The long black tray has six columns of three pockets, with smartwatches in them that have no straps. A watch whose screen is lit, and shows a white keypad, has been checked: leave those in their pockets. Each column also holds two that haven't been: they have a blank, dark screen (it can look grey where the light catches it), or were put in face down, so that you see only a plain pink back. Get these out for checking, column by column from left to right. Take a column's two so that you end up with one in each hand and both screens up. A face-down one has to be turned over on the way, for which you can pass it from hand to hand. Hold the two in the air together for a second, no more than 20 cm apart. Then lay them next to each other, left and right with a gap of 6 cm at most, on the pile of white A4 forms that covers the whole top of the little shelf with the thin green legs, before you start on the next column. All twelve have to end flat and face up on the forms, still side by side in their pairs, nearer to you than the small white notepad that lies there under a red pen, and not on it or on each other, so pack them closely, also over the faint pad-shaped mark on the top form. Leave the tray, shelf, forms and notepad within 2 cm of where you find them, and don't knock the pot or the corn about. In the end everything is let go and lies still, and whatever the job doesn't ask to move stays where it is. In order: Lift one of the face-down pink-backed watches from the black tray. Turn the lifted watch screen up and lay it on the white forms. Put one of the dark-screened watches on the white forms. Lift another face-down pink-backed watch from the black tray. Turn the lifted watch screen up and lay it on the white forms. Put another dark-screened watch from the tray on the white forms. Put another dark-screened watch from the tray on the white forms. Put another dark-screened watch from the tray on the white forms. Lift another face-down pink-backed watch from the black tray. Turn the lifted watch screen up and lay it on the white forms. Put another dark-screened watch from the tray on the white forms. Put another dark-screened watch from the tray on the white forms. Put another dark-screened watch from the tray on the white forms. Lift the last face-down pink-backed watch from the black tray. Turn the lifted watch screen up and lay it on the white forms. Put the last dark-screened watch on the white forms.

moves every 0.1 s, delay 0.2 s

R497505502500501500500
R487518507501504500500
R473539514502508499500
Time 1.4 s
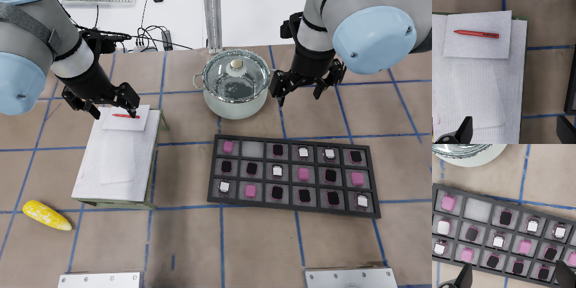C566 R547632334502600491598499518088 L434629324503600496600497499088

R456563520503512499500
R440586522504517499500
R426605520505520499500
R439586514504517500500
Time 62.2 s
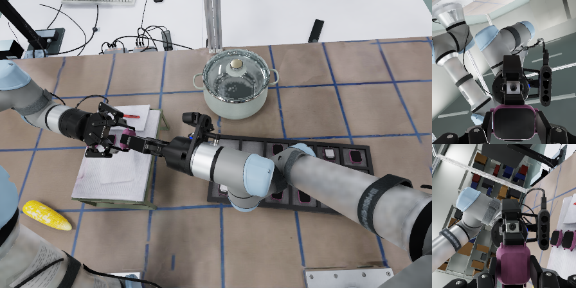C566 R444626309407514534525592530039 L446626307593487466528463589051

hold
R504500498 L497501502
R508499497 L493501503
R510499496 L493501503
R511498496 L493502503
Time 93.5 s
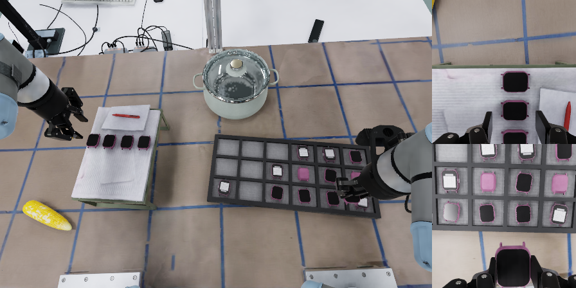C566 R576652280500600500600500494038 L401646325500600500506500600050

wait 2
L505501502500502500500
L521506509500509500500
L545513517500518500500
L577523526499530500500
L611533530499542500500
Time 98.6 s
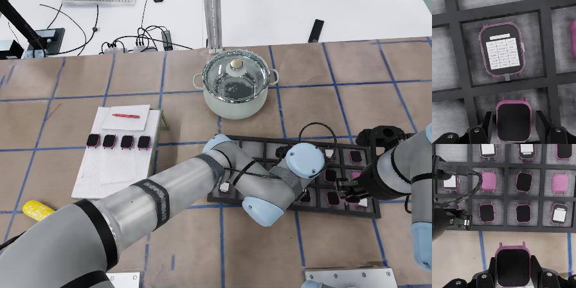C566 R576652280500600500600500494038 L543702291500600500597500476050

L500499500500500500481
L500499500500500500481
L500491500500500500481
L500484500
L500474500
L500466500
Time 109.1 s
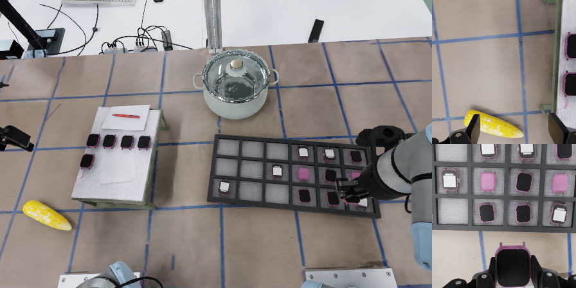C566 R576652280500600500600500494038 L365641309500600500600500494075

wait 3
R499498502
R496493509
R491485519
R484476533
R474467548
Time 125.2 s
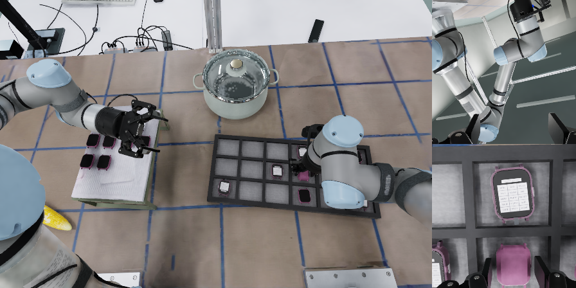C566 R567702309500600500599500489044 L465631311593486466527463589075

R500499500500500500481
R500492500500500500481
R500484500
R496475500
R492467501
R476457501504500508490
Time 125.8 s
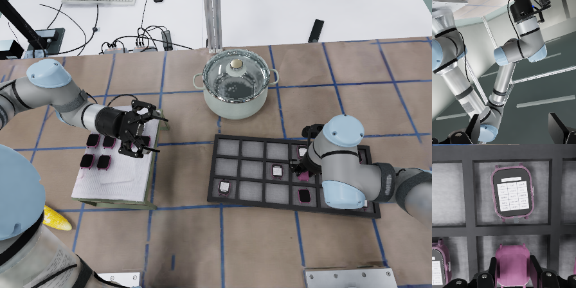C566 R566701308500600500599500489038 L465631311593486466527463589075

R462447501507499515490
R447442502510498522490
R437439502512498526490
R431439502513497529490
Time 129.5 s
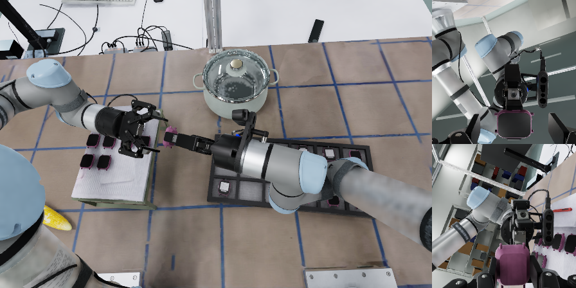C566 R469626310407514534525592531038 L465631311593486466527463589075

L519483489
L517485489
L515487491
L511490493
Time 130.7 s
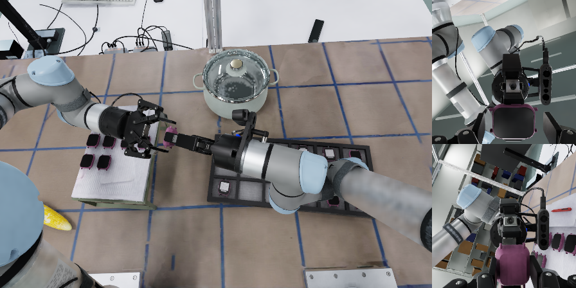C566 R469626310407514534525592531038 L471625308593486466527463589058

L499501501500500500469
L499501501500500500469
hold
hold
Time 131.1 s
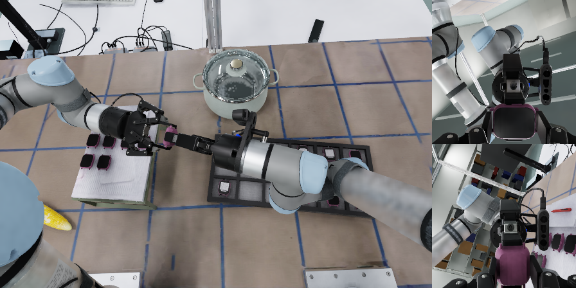C566 R469626310407514534525592531038 L471625308593486466527463589051

hold
R500500500500500500514
R500500500500500500512
R500500500500500500512
R500500500500500500512
R500500500500500500509
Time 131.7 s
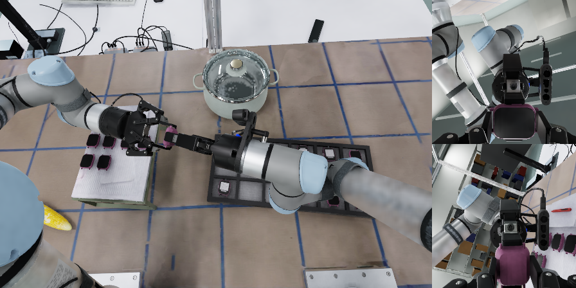C566 R469626310407514534525592531039 L471625308593486466527463589051

L499500500
R504499498 L496501501
R509499497 L493501502
R511499496 L492501502
R511499496 L493501502
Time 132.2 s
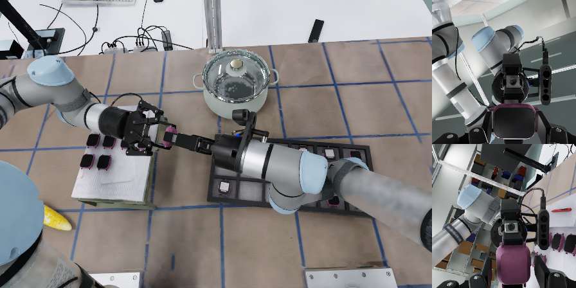C566 R469626309407514534525592530049 L470625308593486466527463589051

R513500496498500495500 L493501503500498507490
R514501495496500490500 L494502503500496514490
R516503495494501483500 L494502503500494521490
R518504494492501479500 L494502503500492526490
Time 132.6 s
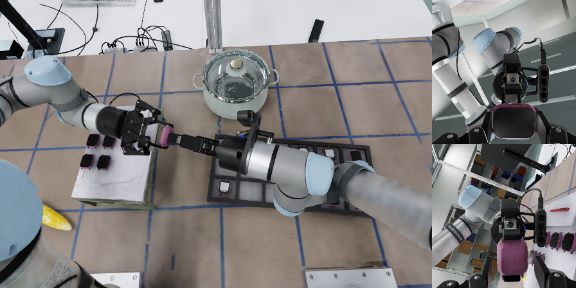C566 R472626309407515534526592530049 L468626308593487466527463589051

R519506494490501475500 L493502503500491529490
R520507493489501473500 L493502504501490530490
R520508493489500472500 L492502504501490531490
R520508492489500472500 L492502504501490531490
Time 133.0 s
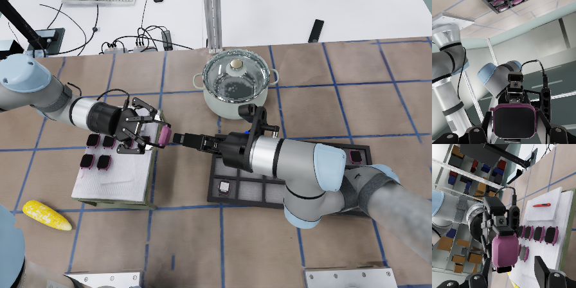C566 R476626308411532533540588524049 L467627309596506471529469590051

R520508492489500472500 L492502504501490531490
R520509492489500472500 L492502503501490532490
R520509492489500472500 L492502503501490532490
R520508493489500472500 L492502503501490532490
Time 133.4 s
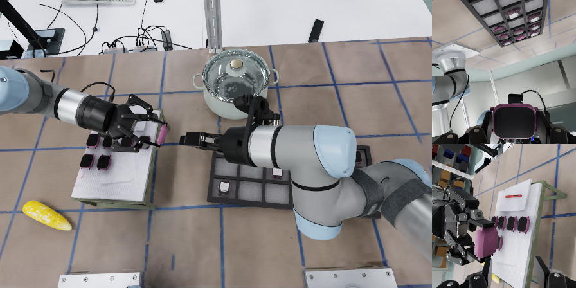C566 R480628307421554530560578516049 L465628310593531479529476593051

R520508493489500472500 L492502503501490531490
R520508494489500472500 L492502503501491531490
R519508494489500472500 L492502503501491531490
R519508494490500473500 L492502503501491530490
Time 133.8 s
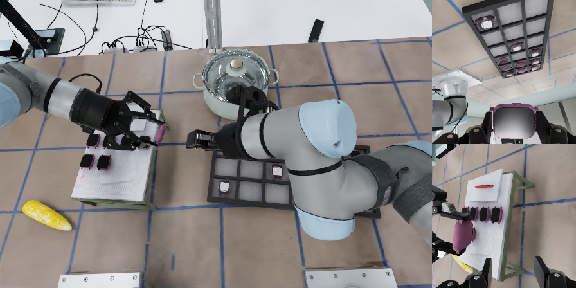C566 R485631305436573524577564509049 L463628311582555486528483595051

R515507495492500478500 L494501503501493524490
R514507496492500480500 L494501502501493522490
R513506497493500482500 L494500502501493521490
R512506497493500483500 L494500502501494520490
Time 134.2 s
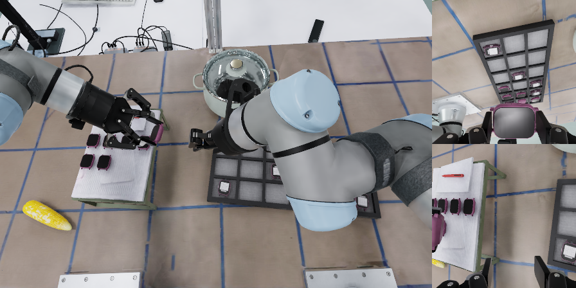C566 R489633304454587518589546505049 L461629311568573491524490596051

R511506497494500483500 L494500502501494520490
R511505497494500484500 L495500502501494520490
R510505498494500485500 L495500502501494519490
R508504498495501488500 L496500501501495516490
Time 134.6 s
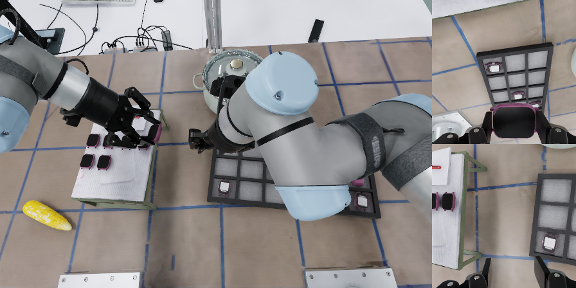C566 R492634304467594513594533502049 L459630312555584494521493598051

R507504499496501489500 L496499501501496515490
R507503499496501490500 L496499501501496515490
R506503499496500491500 L496499501501496515490
R506503499497500491500 L496499501500496514490
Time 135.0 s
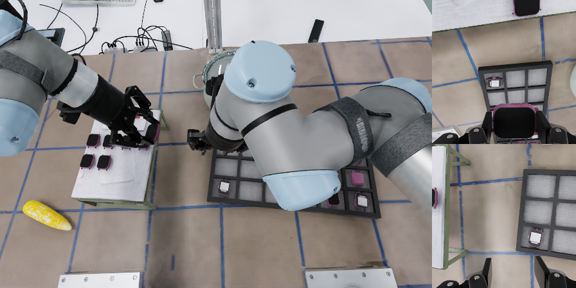C566 R494635303477597509597523501049 L458630312542591497517496598051

R505502499497500493500 L497500501500497511490
R504502499498500494500 L497500501500497511490
R504502499498500494500 L497500501500497511490
R504502499498500494500 L497500501500497512490
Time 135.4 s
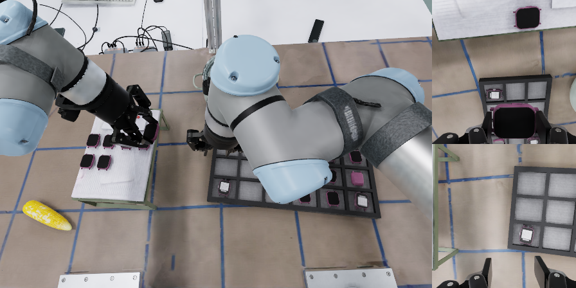C566 R496636303484599506599516500049 L457630313532595498514497599051

R504503499497500494500 L497500501501497512490
R504503499497500494500 L497500501501497512490
R504503499497500494500 L497501501501497513490
R504502499497500494500 L497501501500496513490
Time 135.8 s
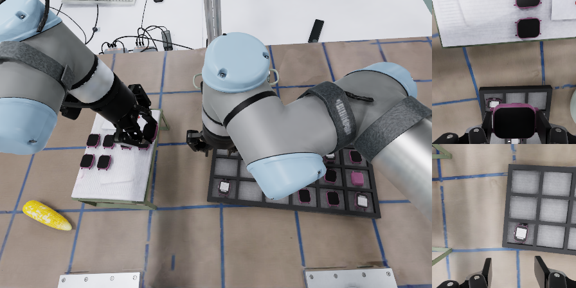C566 R497636303489599505599511500049 L456630313523597499512499599051

R504502499498500494500 L496500501500496513490
R504502499498500494500 L497500501500496512490
R504502499498500494500 L497500501500497512490
R504502499498500494500 L497500500500497511490
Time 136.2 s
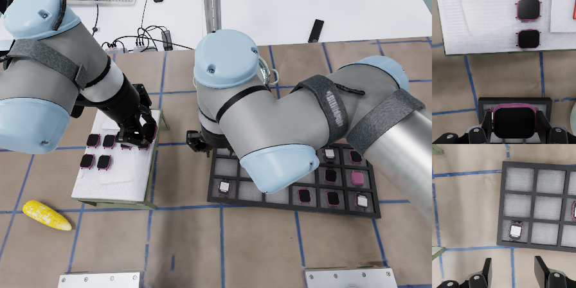C566 R498637302494600502600506499049 L455630313512599499509499600051

R503502499498500495500 L498500500500498510490
R502502499498500496500 L498500500500498507490
R501501500 L499500500500499504490
hold
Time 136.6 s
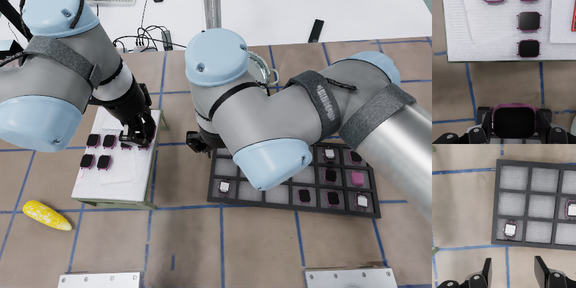C566 R498637302498600501600502499049 L454630314503600500506500600051

hold
hold
hold
hold
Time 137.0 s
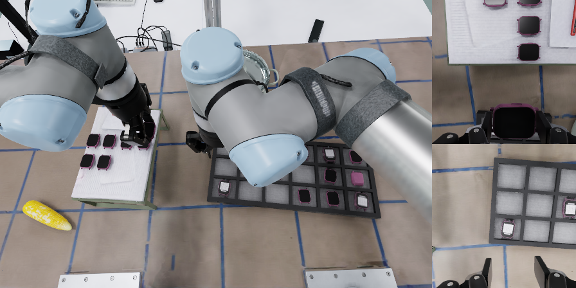C566 R499637302500600500600500499049 L454630314500600500506500600051

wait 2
R505504502
R519516507
R539534513
R564555517
R588575516
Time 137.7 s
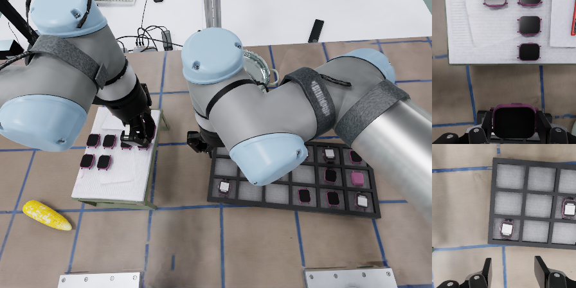C566 R500639303501600500600499499049 L454630314500600500506500600051

R607590509
R588574504
R595580493
R598583480
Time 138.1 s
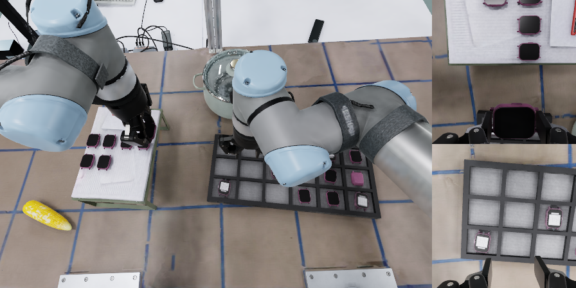C566 R519655307501600500600499499049 L454630314500600500506500600051

R578566481
R581570470
R577569461
R574568454
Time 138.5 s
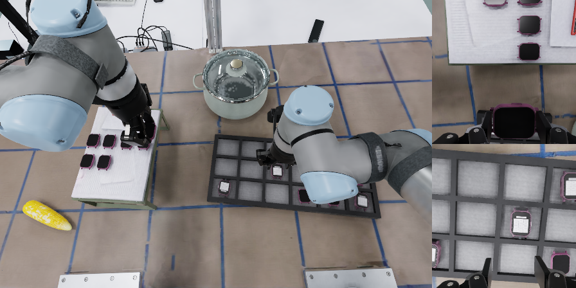C566 R541673305501600500600499499049 L454630314500600500506500600051

R564561452
R548547459
R530531471
R517518482
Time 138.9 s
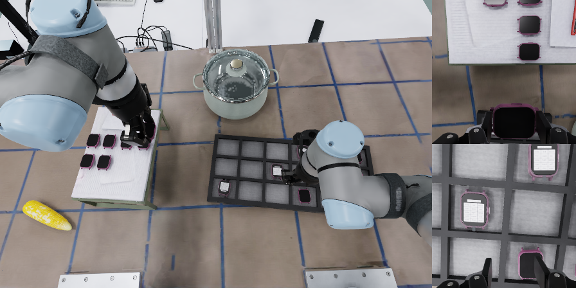C566 R558689295500600500600500499049 L454630314500600500506500600051

R508509491
R504505496
R502502498
hold
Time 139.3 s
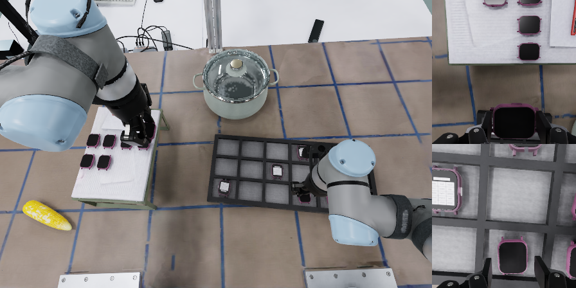C566 R564695290500600500600500499049 L454630314500600500506500600051

hold
hold
hold
hold
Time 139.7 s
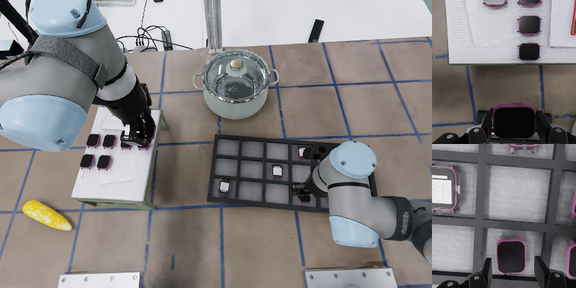C566 R564695290500600500600500499049 L454630314500600500506500600051

hold
R499504500
R499508500
R499513500
R499517500
R500518500
R500518500
R500514499
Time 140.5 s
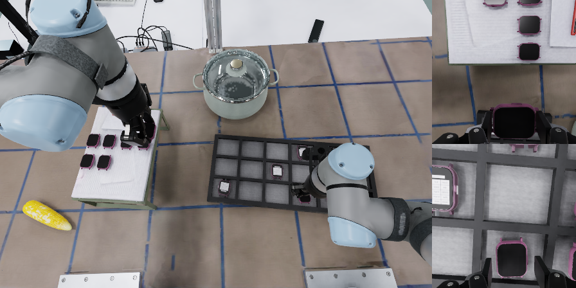C566 R564698290500600500600500499049 L454630314500600500506500600051

R500511499
R500507499
R500504499
R500503500500500500470
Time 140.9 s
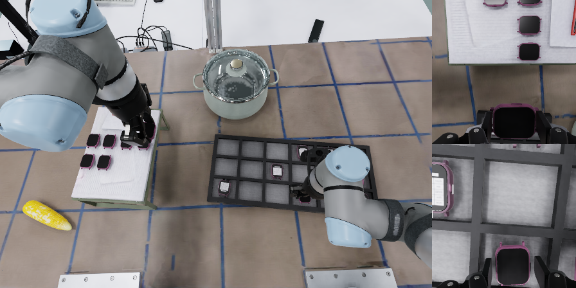C566 R564701290500600500600500499049 L454630314500600500506500600051

R500501500500500500470
R500501500500500500470
hold
R500500500500500500481
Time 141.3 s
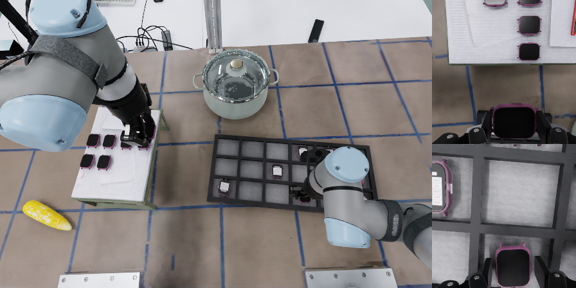C566 R564702290500600500600500499044 L454630314500600500506500600051

R500499500500500500481
R500492500500500500481
R500484500
R495475502
R490467505
R473457511
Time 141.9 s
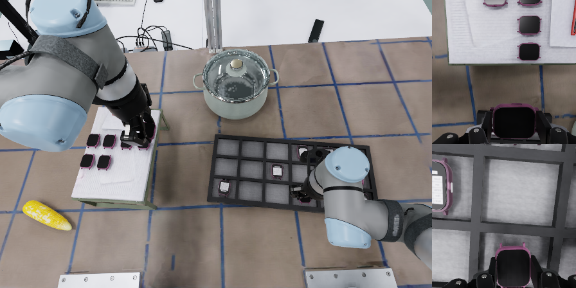C566 R564701289500600500600500499038 L454630314500600500506500600051

R458448516
R444443521
R435440524
R448453519
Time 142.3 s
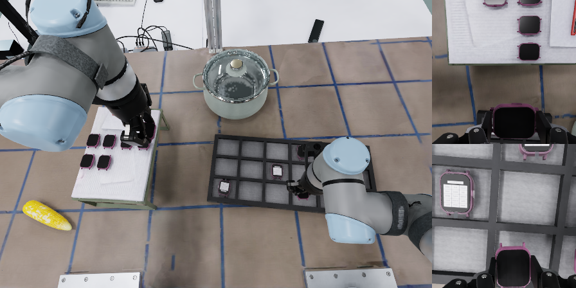C566 R559692292500600500600500499038 L454630314500600500506500600051

R444454520
R441454521
R434451524
R429448526
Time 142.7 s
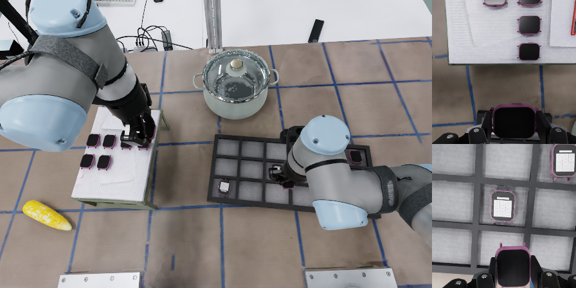C566 R545680297500600500600500499038 L454630314500600500506500600051

R444459520
R442458520
R439457521
R433453524
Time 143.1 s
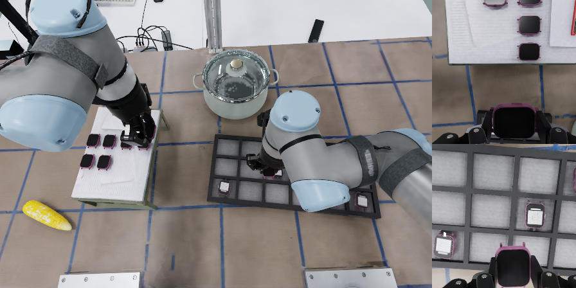C566 R530668303500600500600500499038 L454630314500600500506500600051

R427450526
R442461520
R444463519
R446464519
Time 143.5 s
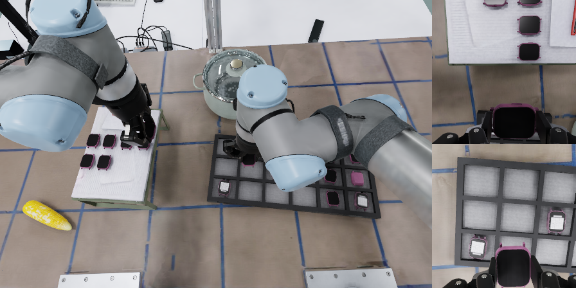C566 R515658308500600500600500499038 L454630314500600500506500600051

R451467517
R456470516
R468478511
R480485507
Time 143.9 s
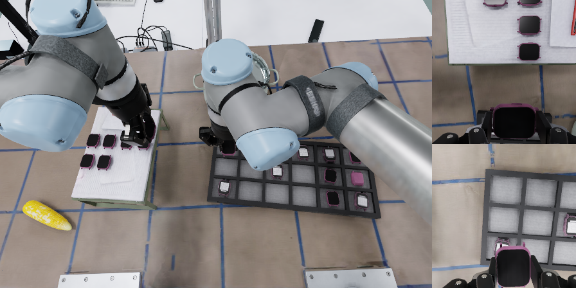C566 R502650313500600500600500499038 L454630314500600500506500600051

R489491503
R494495501
R497497500
R499498500
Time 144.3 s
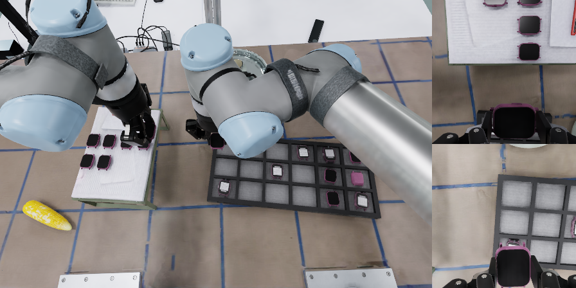C566 R496646315500600500600500499038 L454630314500600500506500600051

hold
hold
hold
hold
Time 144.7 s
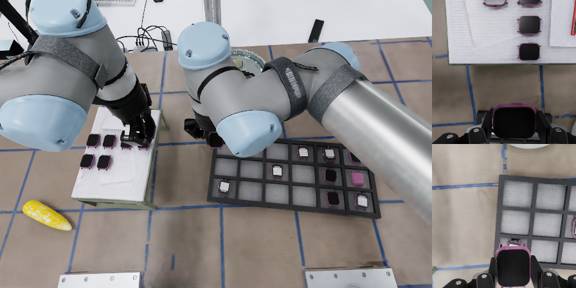C566 R495645315500600500600500499038 L454630314500600500506500600051

hold
hold
hold
hold
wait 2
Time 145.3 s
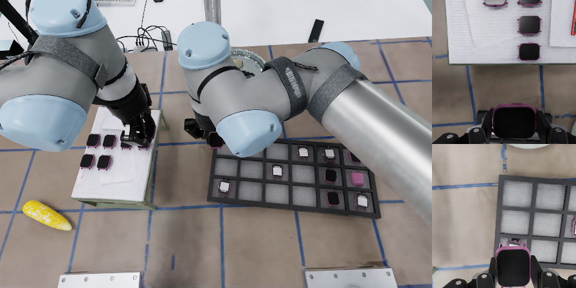C566 R495645315500600500600500499038 L454630314500600500506500600051

hold
hold
hold
hold
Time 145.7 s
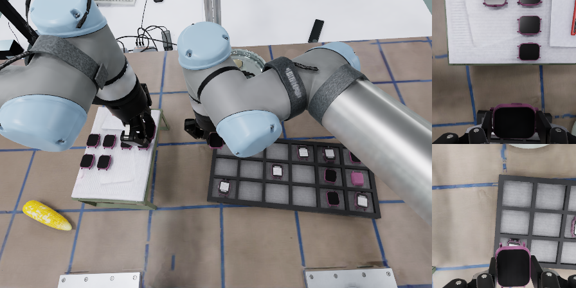C566 R495645315500600500600500499038 L454630314500600500506500600051

hold
L493508501
L474529503
L448556502
L425582498
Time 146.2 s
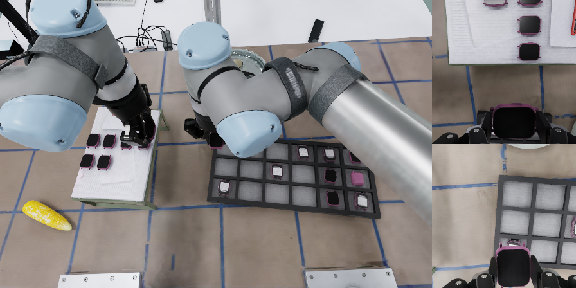C566 R495645315500600500600500499038 L454631314500600500506500600051

L410598489
L427580488
L432575481
L448559481
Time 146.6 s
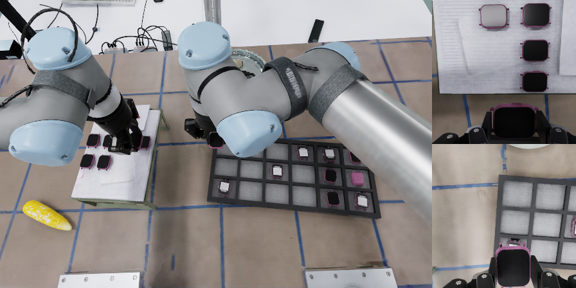C566 R495645315500600500600500499038 L438648314500600499506501600051

L464541485
L478526490
L488514494
L495506497
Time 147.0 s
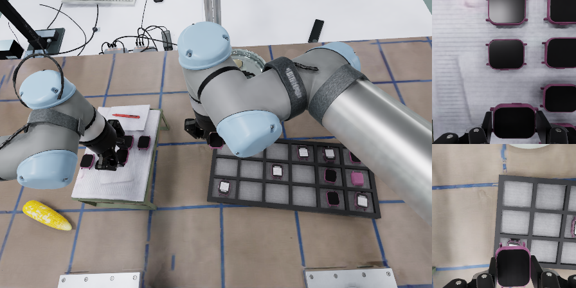C566 R495645315500600500600500499038 L425663310500600499506501600051

L498503499
hold
hold
hold
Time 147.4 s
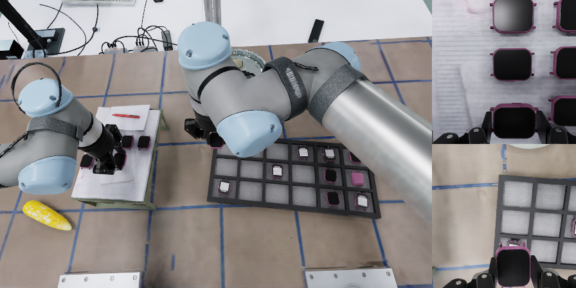C566 R495645315500600500600500499038 L423666308500600500506500600051

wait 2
L500502501
L500506501500499500490
L500509500
L500512500
L500513499
L500513500
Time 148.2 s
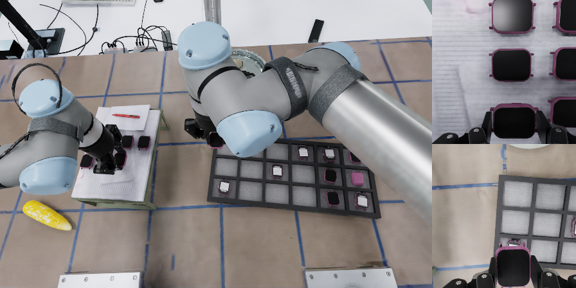C566 R495645315500600500600500499038 L423666309500600500505500600051

L500512500
L500511500
L500508499500500500514
L500506499500500500507
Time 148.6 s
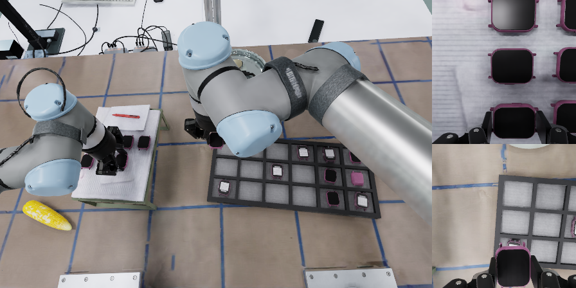C566 R495645315500600500600500499038 L423669309500600500505500600051

L500504499500500500507
L500503499500500500507
L500503499
L500502499
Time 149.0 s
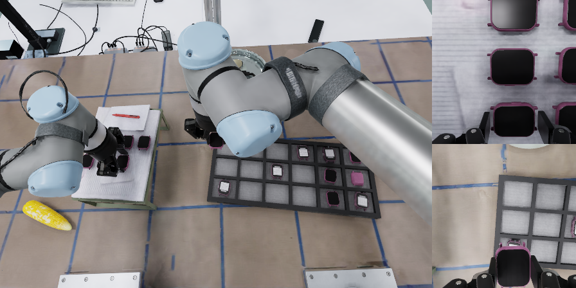C566 R495645315500600500600500499038 L423670309500600500505500600056

L500495500
L500487500
L499477500
L499469501
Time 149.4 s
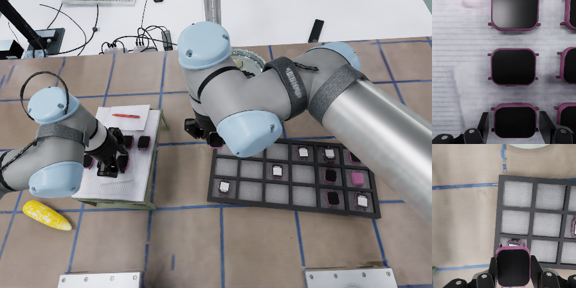C566 R495645315500600500600500499038 L423671309500600500505500600057

L495454501500500500492
L491441500500500500492
L482431500500500500492
L475426499
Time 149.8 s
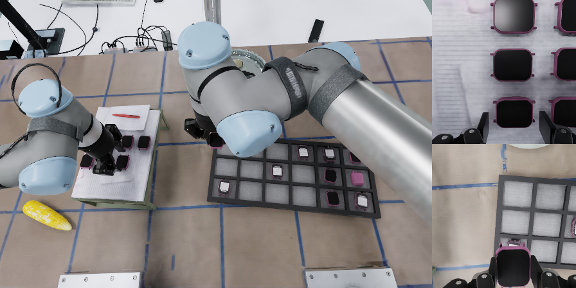C566 R495645315500600500600500499038 L422664309500600500505500600057

L468430499
L463435498
L464447498
L466457498
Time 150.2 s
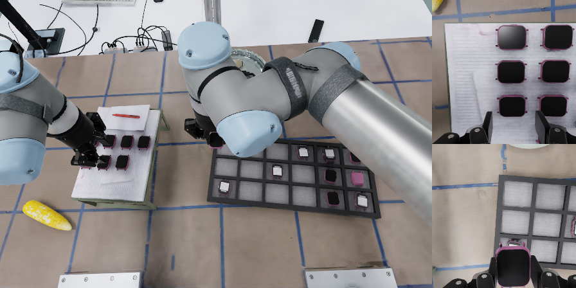C566 R495645315500600500600500499038 L417648309500600499505501600049

L476471499
L484481499
L491489500
L495493500
